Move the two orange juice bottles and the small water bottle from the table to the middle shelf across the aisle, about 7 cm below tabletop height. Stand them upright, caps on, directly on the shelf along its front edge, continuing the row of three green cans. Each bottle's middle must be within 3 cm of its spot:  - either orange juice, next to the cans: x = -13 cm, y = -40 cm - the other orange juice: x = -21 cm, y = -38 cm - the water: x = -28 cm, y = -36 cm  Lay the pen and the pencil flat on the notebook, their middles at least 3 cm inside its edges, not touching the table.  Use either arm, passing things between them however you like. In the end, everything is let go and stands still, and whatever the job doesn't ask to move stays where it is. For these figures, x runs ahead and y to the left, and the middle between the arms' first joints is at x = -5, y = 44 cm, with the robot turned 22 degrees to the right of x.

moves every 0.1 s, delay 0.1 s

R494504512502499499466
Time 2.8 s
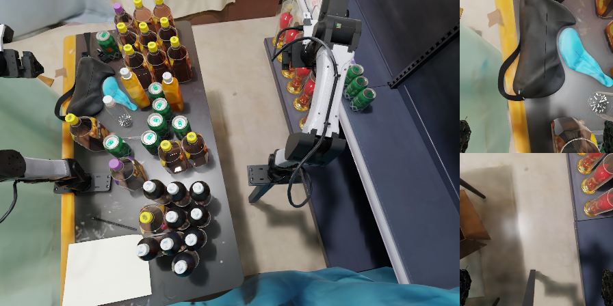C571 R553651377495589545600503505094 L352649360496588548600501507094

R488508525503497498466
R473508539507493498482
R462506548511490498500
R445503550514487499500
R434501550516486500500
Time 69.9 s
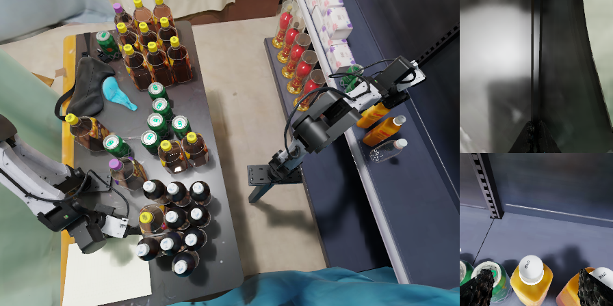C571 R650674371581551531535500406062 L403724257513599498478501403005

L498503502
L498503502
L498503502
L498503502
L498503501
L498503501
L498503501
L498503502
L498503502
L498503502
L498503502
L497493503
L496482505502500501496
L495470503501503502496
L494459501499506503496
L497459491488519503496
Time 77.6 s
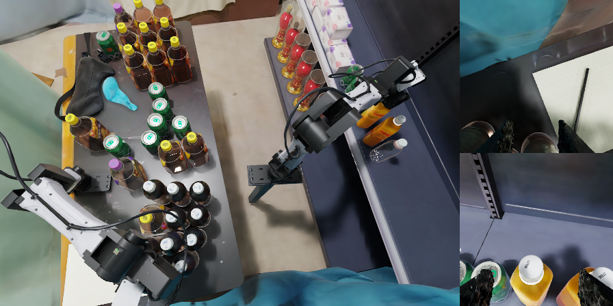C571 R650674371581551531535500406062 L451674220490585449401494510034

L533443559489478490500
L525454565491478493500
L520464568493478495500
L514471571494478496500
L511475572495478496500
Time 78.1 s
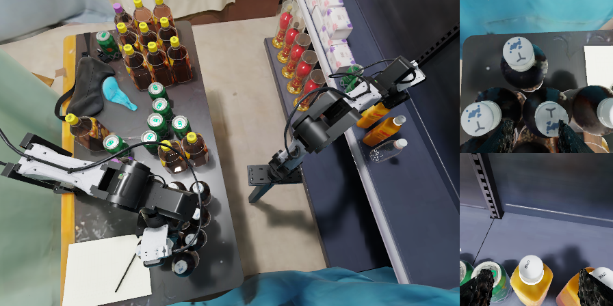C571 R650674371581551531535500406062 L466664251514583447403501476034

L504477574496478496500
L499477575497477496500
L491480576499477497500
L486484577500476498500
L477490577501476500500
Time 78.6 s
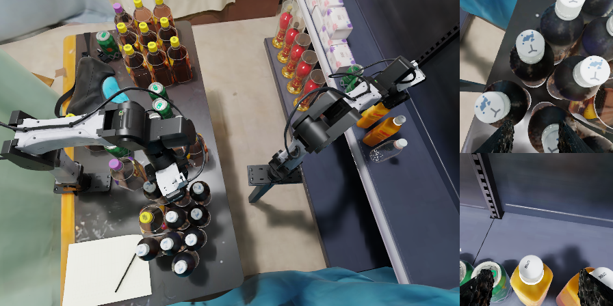C571 R650674371581551531535500406062 L468662286531584455417500444034

L471495576502476502500
L464498572502476504500
L459500567501476505500
L452505561500477506500
L449508557499477506500
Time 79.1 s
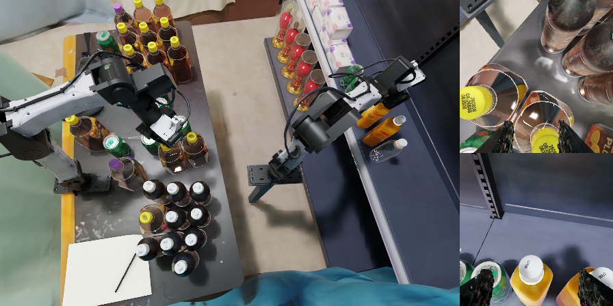C571 R650674371581551531535500406062 L456667319538587469444495417034

L447513553498478506500
L447515551499478505500
L446522545499479505500
L446525541500481504500
L447530530500483504500
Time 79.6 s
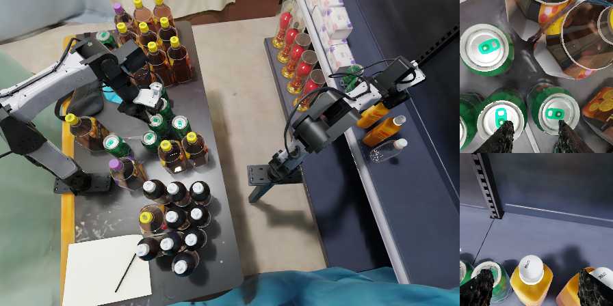C571 R650674371581551531535500406062 L433681341533591475478482404034

L448534523501485503500
L452536510500488503500
L456535504501490502500
L466530500502493501500
L473528498502495500500
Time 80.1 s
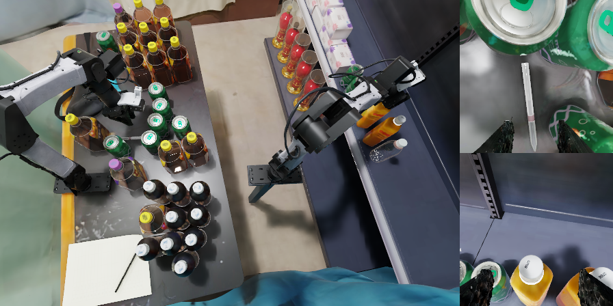C571 R650674371581551531535500406062 L411700344528592473502471404034

L483524499503497498500
L489523499502498497500
L497519501503499497500
L503516503503500496500
L504510502502501497500
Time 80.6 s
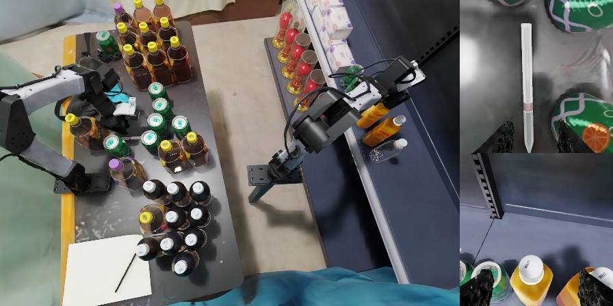C571 R650674371581551531535500406062 L405712342528592472507469405034

L503506499500501498500
L504501498
L504497498499501497500
L503497498
L503497498
L504497498
L504497498
L504497498
L503497498
L503497498
L503497498
L504497498
L504497498
L504497498
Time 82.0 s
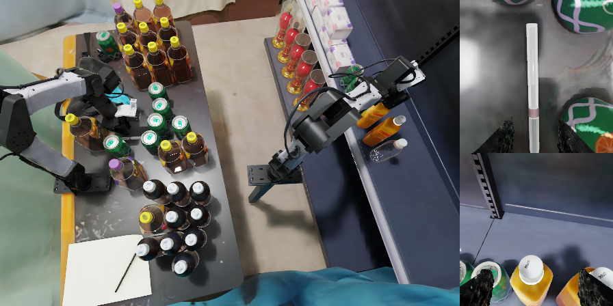C571 R650674371581551531535500406062 L405713342529592473507470405034

L503497498
L503497498
L502497498
L502497498
L502498498
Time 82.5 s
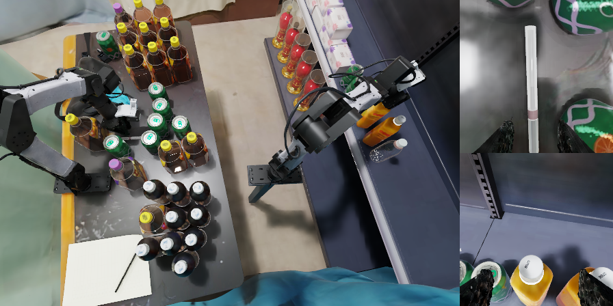C571 R650674371581551531535500406062 L405713342530591473506470405034

L502498498
L502498499
L501498499
L501498499
L502498498
L502498498
L502498498
L503504500
L505511502500499497500
L504517501
L504518500
L504513501
L504510502
L503509501500500498500
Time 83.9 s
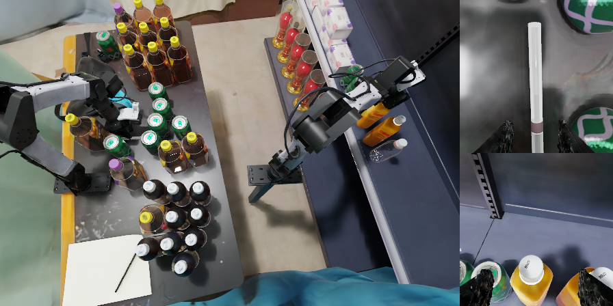C571 R650674371581551531535500406062 L406719342531591473506469405034

L502507500
L502506499
L502506499
L502507498
L502508499
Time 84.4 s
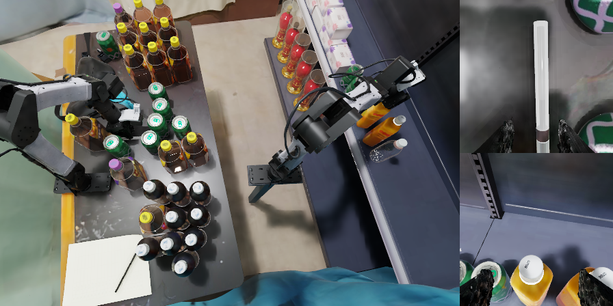C571 R650674371581551531535500406062 L406722341531591472506469405034

L501506498499500499500
L501505498
L501505498
L501505498
L501505498
L501505498
L501505498
L501505498
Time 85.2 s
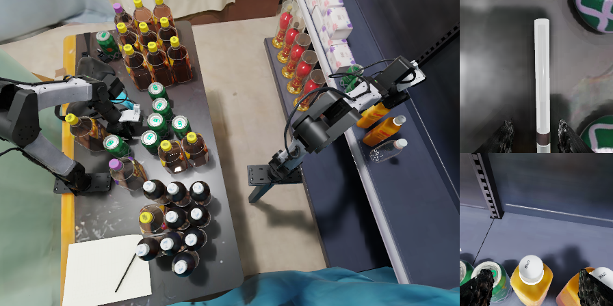C571 R650674371581551531535500406062 L406722341531591472506469405034

L501505498
L501505498
L501505498
L501505498
L501505498
L501505498
L501505498
L500506499499500500466
L500507500500500500466
L499505501501500500488
L497508504503501502500
L496505501501501503500
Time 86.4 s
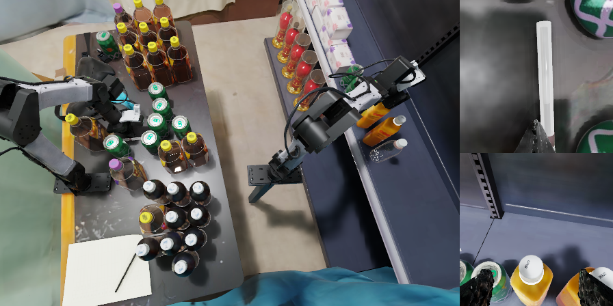C571 R650674371581551531535500406062 L407723341534590471506467406000

L497502503502501502500
L497502503502501502500
L497502503
L497502503502501502500
L497502503502501502500
L497502503502501502500
L497502502
L497502502502501502500
L497502503
L497502502502501502500
L499491499500501500500
L502481496498501498500
L500477496500505501500
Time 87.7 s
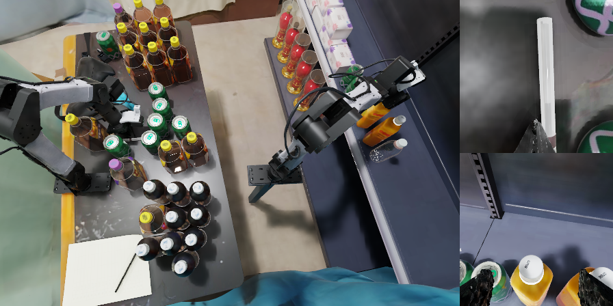C571 R650674371581551531535500406062 L406723340534590471506467406000

L498474496502510504500
L501476497504511504500
L503480497505511504500
L502485497503507503500
L501487499503505502500
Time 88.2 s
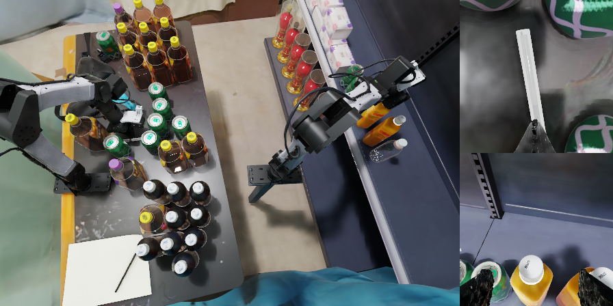C571 R650674371581551531535500406062 L408720339529590468497468405000

L499488500502502502500
L499489500
L499489500
L499489500
L498489501
L498489501
L499489501
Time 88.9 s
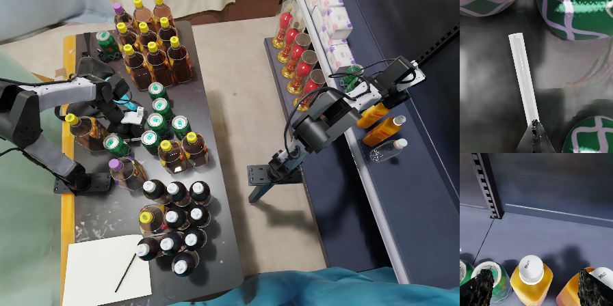C571 R650674371581551531535500406062 L408720339528591468496468405000

L499490501
L499490501
L499490502
L499490501
L499490501
L499490502
L499490502
L499490502
L498496501502501501522
L498501500502501501522
L498504499502501501515
L498507499
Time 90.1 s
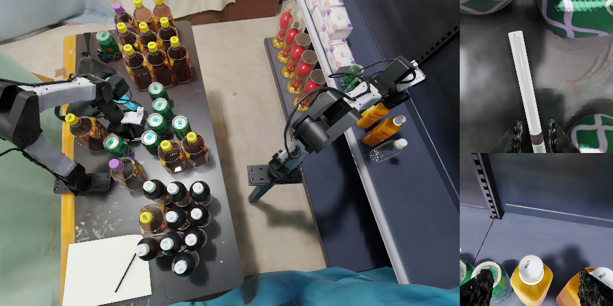C571 R650674371581551531535500406062 L408720339527591468496468405021

L498510498
L499509499
L500509500
L500510501
L500512500
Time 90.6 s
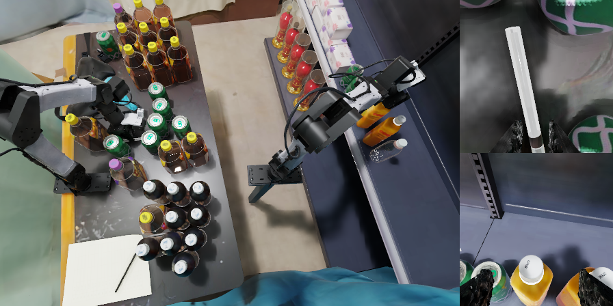C571 R650674371581551531535500406062 L408721338527591469496469405021

L499513499500500501500
L499512498
L498512497
L498511497
L498510497
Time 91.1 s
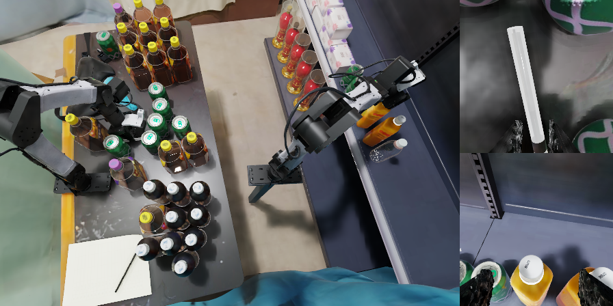C571 R650674371581551531535500406062 L408723338528591470496470405021

L498510497
L498510497
L498510497
L498510497
L498510497
L498509497
L498509497
L498510497
L498509497
L498509497
L498510497
L498510497499500502492
L498511497499500502492
L498511496498500502495
L497510495497500502500
L497510495497500502500
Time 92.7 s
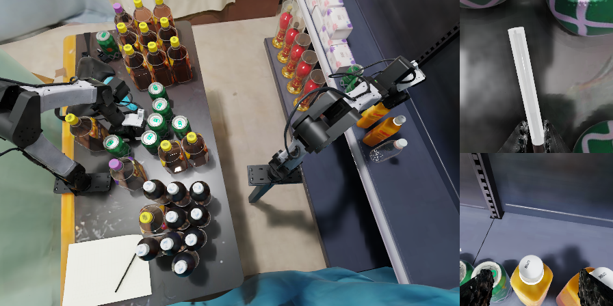C571 R650674371581551531535500406062 L408723339528591471496471404014

L497510495497500502500
L497510495497500502500
L497510495497500502500
L497510495497500502500
L498510495497500502500
L497510495497500502500
L497510495497500502500
L497510495497500502500
L497510495497500502500
L497510495497500502500
L498507498499500501487
L499504500500500500487
L499504500500500500491
L499504500500500500492
L499504500500500500492
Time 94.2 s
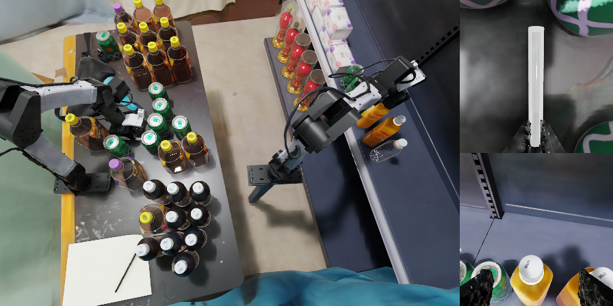C571 R650674371581551531535500406062 L408723339528591471496471404009

L499504500
L499504500
L499504500
L499504500
L499504500
L499504500
L499504499
L499504500
L499504500
L499504500
L499492499499500501492
L498480498
L496466496498502501492
L493453495497504501492
L489436502500513499492
L484427505502522497492
L489419502507529488492
L495415495510534480492
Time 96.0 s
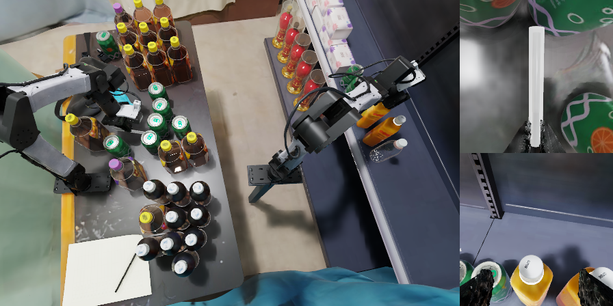C571 R650674371581551531535500406062 L407706344526592470479475405009

L511417475515538475492
L526419460518540472492
L538429441517542474492
L545437432516543476492
L541448426511542479492
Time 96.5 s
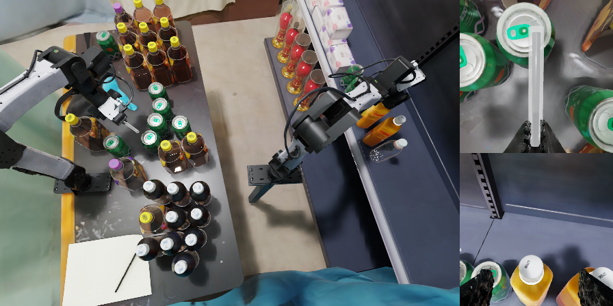C571 R650674371581551531535500406062 L417682333538589476432509428009

L535454425508539482492
L528459423506536484492
L524462422506534484492
L514476421504530489492
L507490423504526492492
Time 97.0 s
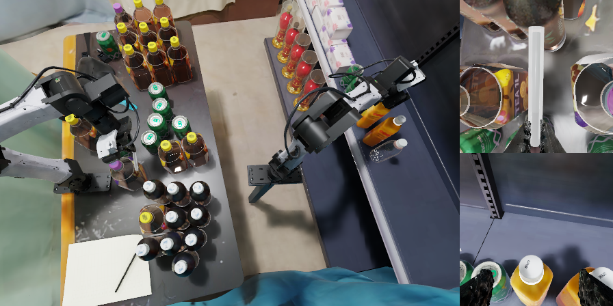C571 R650674371581551531535500406062 L430672302534587464407527476009

L501503426504522495492
L496511429505519497492
L493515433505517497492
L492518434504515496492
L489528437504513499492
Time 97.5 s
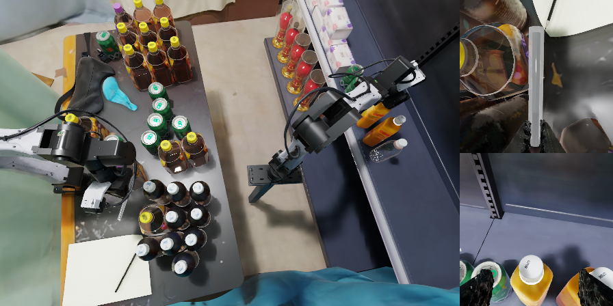C571 R650674371581551531535500406062 L425681269515589458404523516009

L489535438504512501492
L488538441505511502492
L488541443506510503492
L488539448506509503492
L490536452506508503492
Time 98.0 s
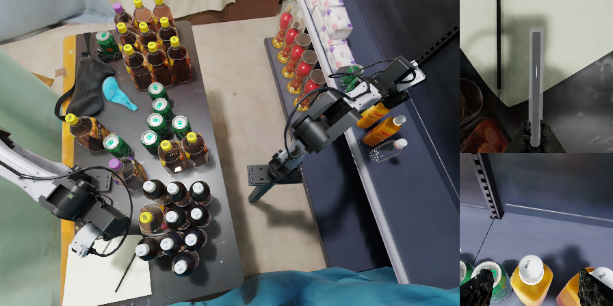C571 R650674371581551531535500406062 L413701245494594467411510544009

L497526454504506501492
L502517454502505499492
L504511459500503498492
L506508462499503498492
L503511476499501499492
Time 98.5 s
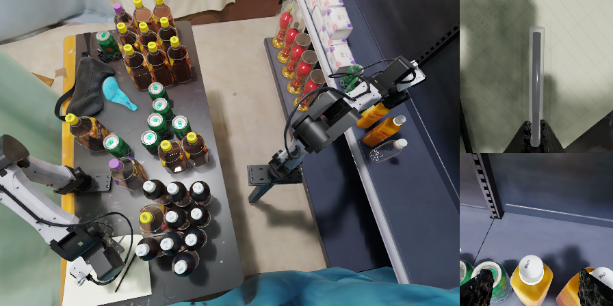C571 R650674371581551531535500406062 L408715231484596477417499556009

L500515488500500500492
L502510493
L502508496
L502504497
L501504498499498500492
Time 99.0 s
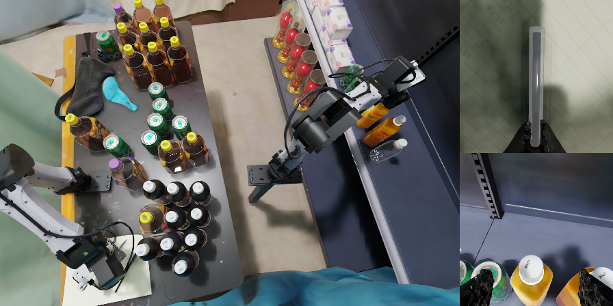C571 R650674371581551531535500406062 L407720229482596478418498557009

L501501497
L502499496498499500492
L502499496
L502499496
L501499496
L501499496
L501499496
L501499496
L502499496
L501499496
L501499496
L502499496
L501499496
L501499496
L501499496
L501489498498499500522
L500479499499499501522
L498469501500499501516
L496458502500499502500
L496445502
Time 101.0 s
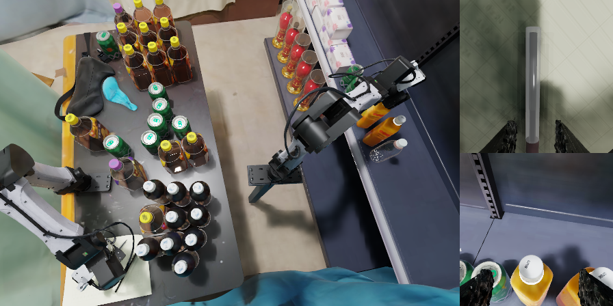C571 R650674371581551531535500406062 L407717229481596480418496556030

L495436503
L495438503
L495444503499499501500
L494455503499499501500
L494461503
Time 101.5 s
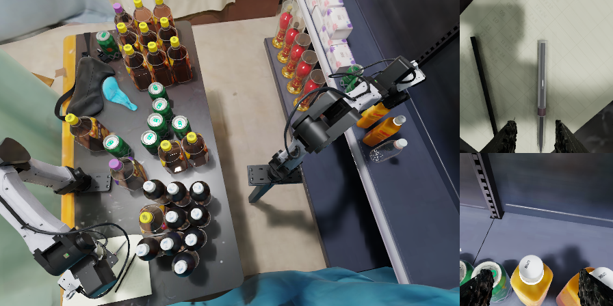C571 R650674371581551531535500406062 L409701228483596478417499556030

L495468502498499500500
L497471500496499499500
L496481500497499500500
L496487500
L497487500
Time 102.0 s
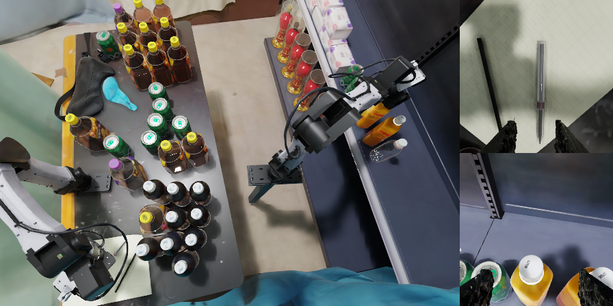C571 R650674371581551531535500406062 L409698228483596478417499556030

L497487500
L496487500
L496487500
L497487500
L497487500
L496487500
L497487500
L497487500
L497487500
L496487500
L497487500
L497487500
L497488500
L497488500
L497488500
L497488500
L497488500
L497489500
L497492500
L499495500
L500496499
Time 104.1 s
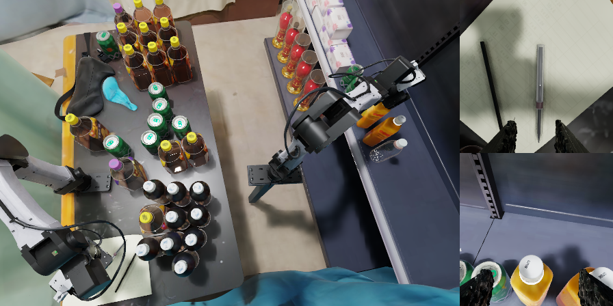C571 R650674371581551531535500406062 L408696228483596476417500556030

L500496499
L500496499
L501496499
